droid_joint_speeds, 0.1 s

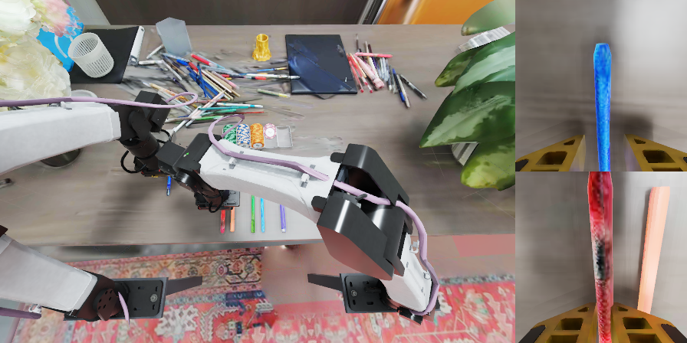R joints 61 133 108 -65 0 61, 212 81 15, 0 -1 -100, 1 -100 1, 8. L joints -14 105 64 -49 0 -16, 303 237 14, 0 0 -100, 5 -100 0, 25. Camera 56 -2 553, 42 -2 -91, -2 -100 1

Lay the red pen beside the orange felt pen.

[0.00, -0.01, -0.02, 0.02, 0.00, 0.00, 1.00, -0.01, -0.01, -0.02, 0.01, 0.00, -0.01, 0.73]
